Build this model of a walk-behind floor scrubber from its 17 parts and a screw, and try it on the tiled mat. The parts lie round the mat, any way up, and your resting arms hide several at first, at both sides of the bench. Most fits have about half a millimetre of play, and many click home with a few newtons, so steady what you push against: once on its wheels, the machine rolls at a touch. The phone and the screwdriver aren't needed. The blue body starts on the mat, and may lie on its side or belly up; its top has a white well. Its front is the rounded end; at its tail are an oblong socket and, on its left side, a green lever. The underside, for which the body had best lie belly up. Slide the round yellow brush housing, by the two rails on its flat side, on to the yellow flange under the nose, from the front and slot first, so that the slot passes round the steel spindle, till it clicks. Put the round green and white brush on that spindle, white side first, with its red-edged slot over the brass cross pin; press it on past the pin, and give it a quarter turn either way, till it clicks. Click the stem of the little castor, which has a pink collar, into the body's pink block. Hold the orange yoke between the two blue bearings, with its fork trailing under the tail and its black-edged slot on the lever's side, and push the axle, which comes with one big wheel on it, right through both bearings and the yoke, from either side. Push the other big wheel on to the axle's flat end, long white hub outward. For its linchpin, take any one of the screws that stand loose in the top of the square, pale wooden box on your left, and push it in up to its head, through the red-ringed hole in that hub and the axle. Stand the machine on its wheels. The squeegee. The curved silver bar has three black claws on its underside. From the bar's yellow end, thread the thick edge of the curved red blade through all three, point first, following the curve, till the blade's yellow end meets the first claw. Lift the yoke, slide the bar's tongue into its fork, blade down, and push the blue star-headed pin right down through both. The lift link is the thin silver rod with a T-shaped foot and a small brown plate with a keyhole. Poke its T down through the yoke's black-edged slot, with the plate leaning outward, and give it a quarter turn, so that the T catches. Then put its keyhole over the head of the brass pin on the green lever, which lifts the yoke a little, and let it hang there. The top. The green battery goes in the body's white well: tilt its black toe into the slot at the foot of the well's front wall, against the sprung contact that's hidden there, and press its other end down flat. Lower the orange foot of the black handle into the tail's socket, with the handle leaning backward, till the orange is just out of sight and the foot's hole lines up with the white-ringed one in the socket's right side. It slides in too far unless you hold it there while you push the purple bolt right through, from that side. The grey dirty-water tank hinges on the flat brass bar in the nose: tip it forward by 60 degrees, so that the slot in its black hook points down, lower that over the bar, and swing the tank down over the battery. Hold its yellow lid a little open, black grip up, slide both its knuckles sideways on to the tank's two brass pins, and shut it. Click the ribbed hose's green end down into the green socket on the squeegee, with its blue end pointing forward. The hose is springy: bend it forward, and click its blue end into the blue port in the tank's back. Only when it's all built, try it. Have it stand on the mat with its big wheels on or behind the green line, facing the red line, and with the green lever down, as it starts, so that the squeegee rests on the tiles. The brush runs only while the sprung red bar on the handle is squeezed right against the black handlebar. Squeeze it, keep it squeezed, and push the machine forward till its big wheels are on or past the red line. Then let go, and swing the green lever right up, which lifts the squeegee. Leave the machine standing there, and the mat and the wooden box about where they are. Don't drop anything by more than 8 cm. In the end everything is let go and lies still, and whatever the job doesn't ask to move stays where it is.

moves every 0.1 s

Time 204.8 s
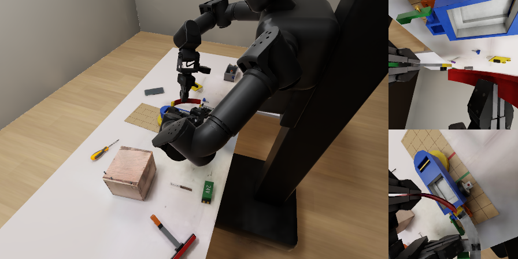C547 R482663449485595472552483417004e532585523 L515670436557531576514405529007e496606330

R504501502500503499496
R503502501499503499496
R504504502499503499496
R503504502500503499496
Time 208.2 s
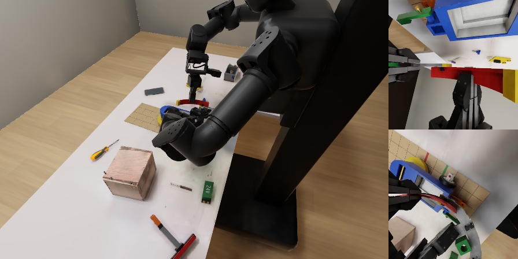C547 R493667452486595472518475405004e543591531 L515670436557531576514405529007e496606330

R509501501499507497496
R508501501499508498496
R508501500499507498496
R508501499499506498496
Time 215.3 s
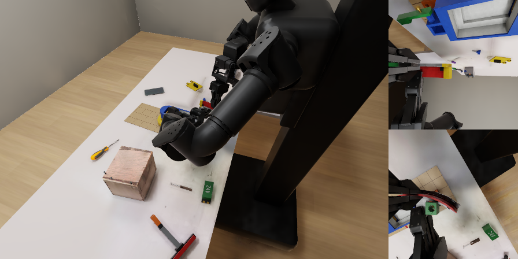C547 R522668442482595475424471442004e570612530 L515670436557531576514405529007e496606330

R502500498
R502500498
R502500498
R502500498
R501500498
R502500498
R502500498
R501500498
R501500498
R501500498
R501500498
R501500498
R501500499
R500500500500498500496
R499500501
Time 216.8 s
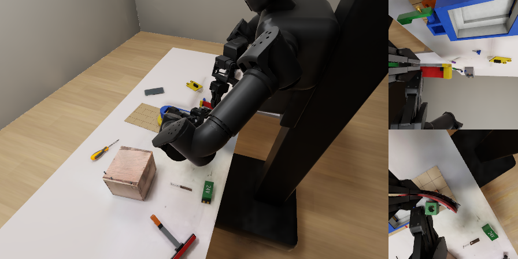C547 R522668442482595475425471441004e570611531 L515670436557531576514405529007e496606330

R498500502500498501496
R497500502500498501496
R497500503500498501496
R497501503501498501496
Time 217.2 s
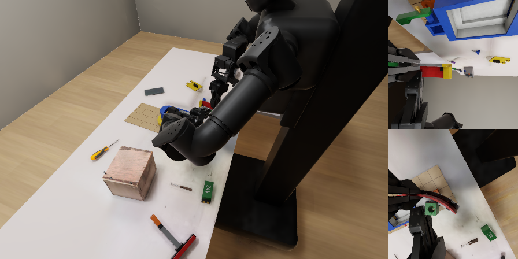C547 R521668442482595474427470439004e570610531 L515670436557531576514405529007e496606330

R497501503501497501496
R498501502500499500496
R500500501500502500496
R500500500
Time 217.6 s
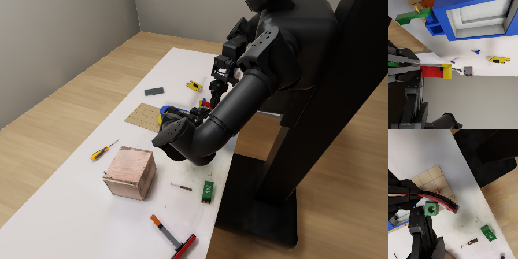C547 R521668442482595474427470439004e570610532 L515670437557532576514405529007e496606330

R501500499500502500496
R501500499500503499496
R501500499
R501500498500502500496
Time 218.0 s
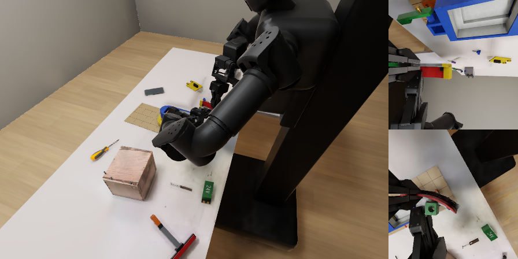C547 R522668442482595475425470441004e570611531 L515670436557531576514405529007e496606330

R501500498500503500496
R502499497499503499496
R502499497
R501499497
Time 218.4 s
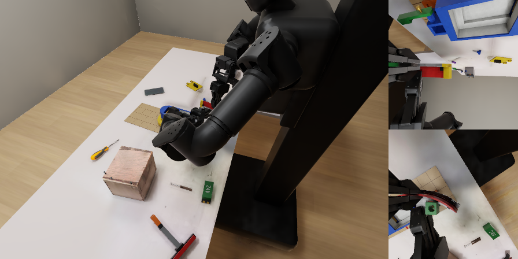C547 R522668441482595475423471444004e570612530 L516670436557531576514405529007e496606330

R501499498 L498500501
R501499498 L498500501
R501499498 L498500501
R501499498 L498500501
R501499498 L498500501
R501499498 L498500501
R501499498 L498500501
R501499498 L498500501
R501499498 L498500501
R501499498 L498500501
R501499498 L498500501
R501499498 L498500501
R500500499 L498500501
R499500500500498501496 L498500501
R499500501 L498500501
R498500501500498501496 L498500501
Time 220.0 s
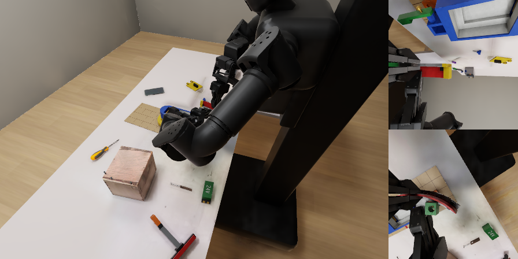C547 R522668441482595475424470442004e570612530 L516670436557531576514405529007e496606330

R497500502500497501496 L498500501
R497501503
R497500503501498501496
R497500503501497501496
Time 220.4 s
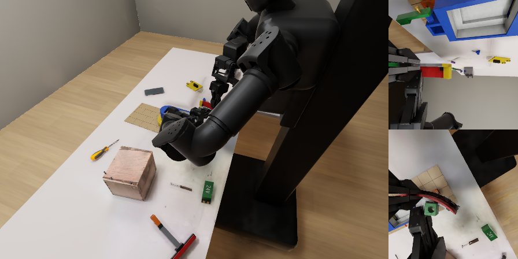C547 R521668442482595474426470440004e570611531 L515670436557531576514405529007e496606330

R499500502500499500496
R500500501500502500496
R500500500500503500496
R501500499500502499496
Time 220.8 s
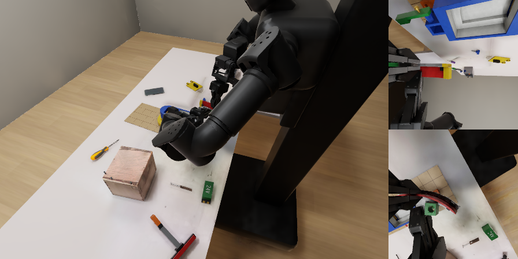C547 R521668442482595475425470441004e570611531 L515670437557531576514405529007e496606330

R502500498500502499496
R502500498500502499496
R502500497500502499496
R502500497499502499496
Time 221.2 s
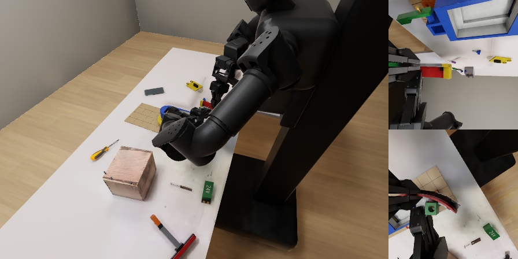C547 R522668441482595476423471443004e570612530 L515670436557531576514405529007e496606330

R503500497499502499496
R503499497499502499496
R502499497
R502499497
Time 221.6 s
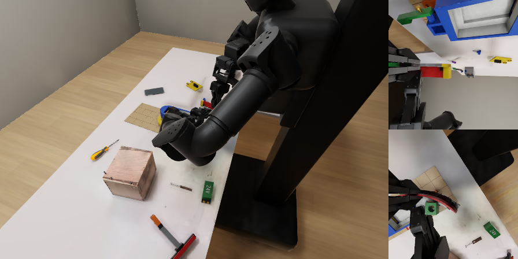C547 R522668441482595476421471446004e570613529 L515670436557531576514405529007e496606330

R502499497
R502499497
R502500497
R501500497
R502499497
R502499498
R501499498
R501499497
R502499497
R502499498
R501499498
R501500499500499501496
R500500500500498501496
R499500501500497501496
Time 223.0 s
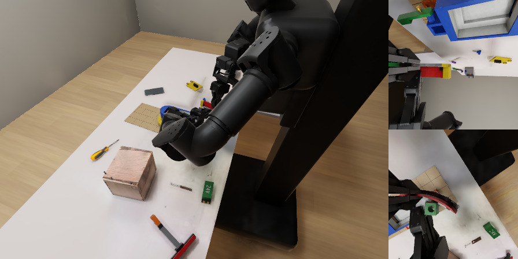C547 R522668441482595475422471444004e570613530 L515670436557531576514405529007e496606330

R498500502500497501496
R497500502500497501496
R497500502
R497500503500498501496
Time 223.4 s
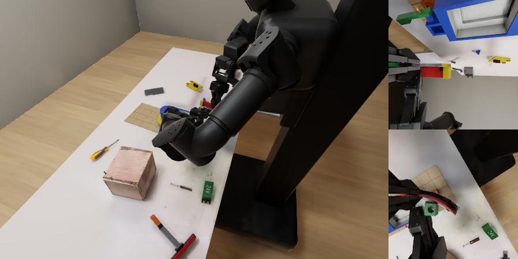C547 R522668441482595474425470442004e570611531 L515670436557531576514405529007e496606330

R498501503500497501496
R499501502501499501496
R499500501501502500496
R501500500
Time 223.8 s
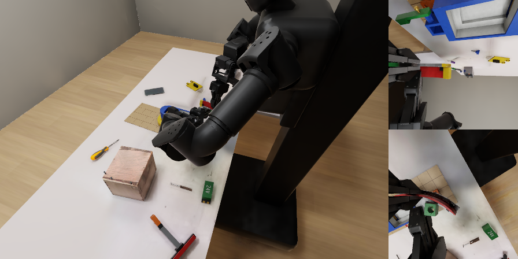C547 R522668442481595475425469441005e570611531 L515670437557531576514405529007e496606330

R502500499500502499496
R502500499500503499496
R502500498
R502500498499502499496
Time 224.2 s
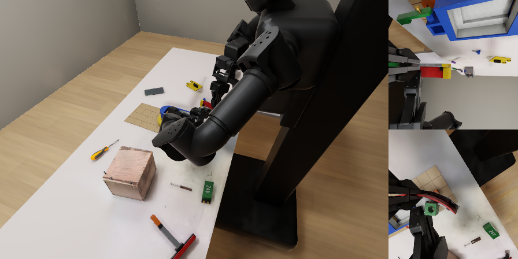C547 R522668441481595475423470444004e570612530 L515670436557531576514405529007e496606330

R502500497
R502500497500502499496
R503499496500502499496
R503499496
